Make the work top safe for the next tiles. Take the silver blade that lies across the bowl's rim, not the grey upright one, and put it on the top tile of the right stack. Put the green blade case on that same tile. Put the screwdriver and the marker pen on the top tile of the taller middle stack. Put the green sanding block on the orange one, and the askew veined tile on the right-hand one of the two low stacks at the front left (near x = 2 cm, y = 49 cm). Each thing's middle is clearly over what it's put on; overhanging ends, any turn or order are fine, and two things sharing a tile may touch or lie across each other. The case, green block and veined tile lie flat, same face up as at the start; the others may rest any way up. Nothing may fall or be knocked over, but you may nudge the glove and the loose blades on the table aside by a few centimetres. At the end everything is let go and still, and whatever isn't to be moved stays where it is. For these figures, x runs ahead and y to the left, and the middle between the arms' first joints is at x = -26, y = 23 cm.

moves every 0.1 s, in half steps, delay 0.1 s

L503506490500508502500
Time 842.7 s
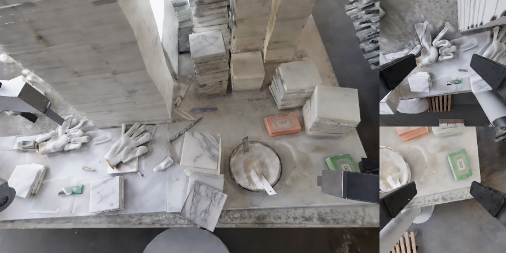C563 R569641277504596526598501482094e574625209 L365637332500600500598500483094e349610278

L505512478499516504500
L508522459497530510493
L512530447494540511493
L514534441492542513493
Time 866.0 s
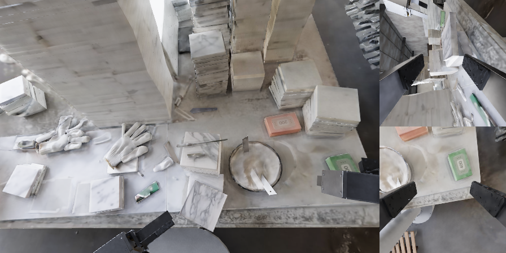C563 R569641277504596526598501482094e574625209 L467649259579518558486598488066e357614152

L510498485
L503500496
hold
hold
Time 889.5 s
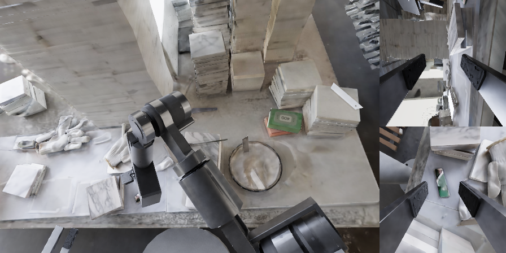C563 R441659282469594488466500594053e518610241 L391655255525507597498600493060e333595135

R498506498e513498510
hold
hold
hold
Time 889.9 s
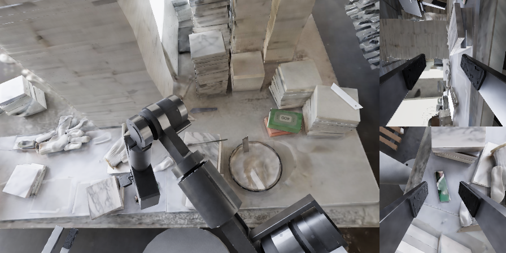C563 R440660281469594487464500593053e519610241 L391655255525507597498600493060e333595135

R498512498500494500500
R497526495500486500500
R495538493500478500493
R493548493500472500493
R495540495500480500495e502490514
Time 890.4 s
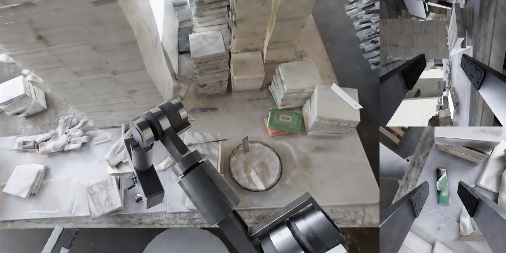C563 R440667281471594484452500588048e518609242 L391655255525507597498600493060e333595135

R498526498500490500500e506492513
R500522500
R500520500
R500512500500500500460
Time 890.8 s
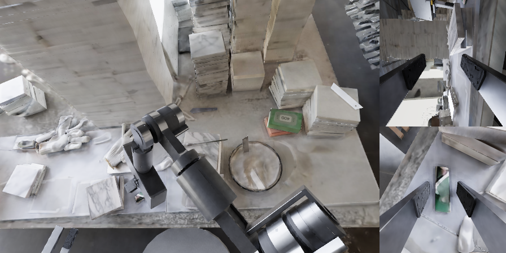C563 R439673280472594482446500584045e518608243 L391655255525507597498600493060e333595135

R500504500500500500460
R500500500500500500474
R500500500500500500475
R500500500500500500475
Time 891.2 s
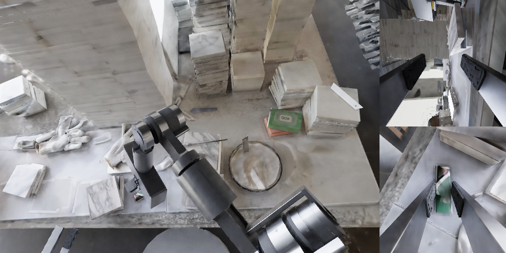C563 R438673281471594482446499584026e518608243 L391655255525507597498600493060e333595135

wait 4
R502480498
R502458498
R509426507500506498490
R516400516500512498490
R532390531500522498490
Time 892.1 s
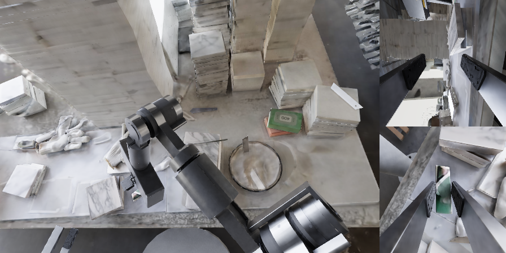C563 R439665280472594482447500585026e519607245 L391655255525507597498600493060e333595135

R547388539501528496490
R568404546501532496490
R583414552501534496490
R599432554501536496490
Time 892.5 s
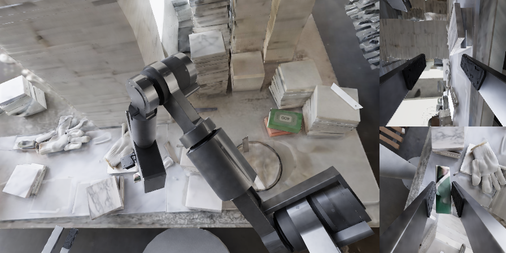C563 R451640289471595489468502595026e525601253 L391655255525507597498600493060e333595135

R606444553500536498490
R612458552498536500490
R618466551498536500490
R623476548498536498490
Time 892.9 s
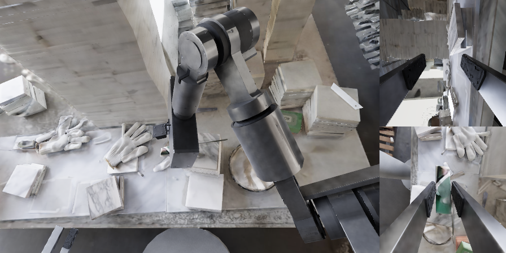C563 R474629300470595496495503600026e538599257 L391655255525507597498600493060e333595135

R623482546500536498490
R623490544500536500490
R626496540500536502490
R628500538500536502490e559508482
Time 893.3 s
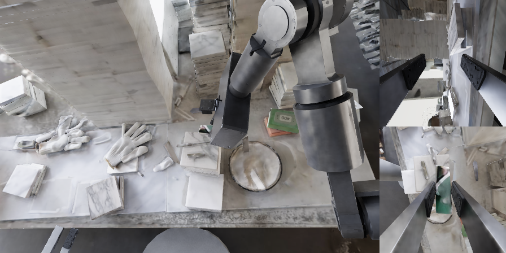C563 R500625310471596504522503598026e554598257 L391655255525507597498600493060e333595135

R628504536500536500490e553508481
R627506532500536500490
R627508530500536500490
R631510531502538500490
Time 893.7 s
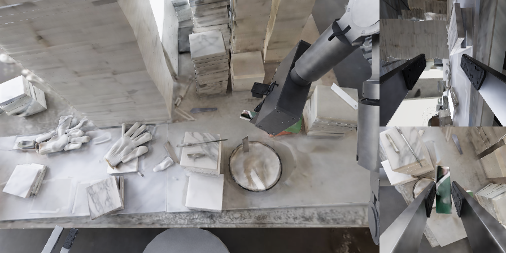C563 R527626317473596511547503588026e567600253 L391655255525507597498600493060e333595135

R629512528502538500490
R629514528504538501490
R631514529504540501490
R621516527504538501490
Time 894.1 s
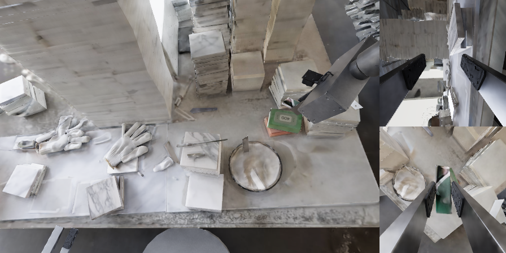C563 R555629324477595520570502572026e579600247 L391655255525507597498600493060e333595135

R605514527506534501490e525504479
R576520519504526501490e512508484
R547524511502516500490
R522528505502508500490
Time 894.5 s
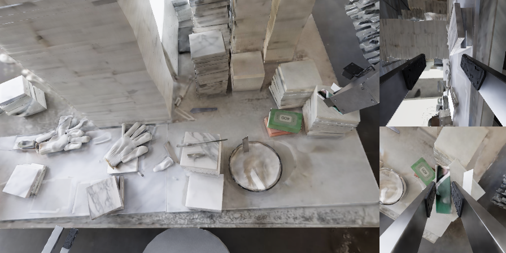C563 R575633329482594528584500554026e585601243 L391655255525507597498600493060e333595135

R506532501
R502520500
hold
hold
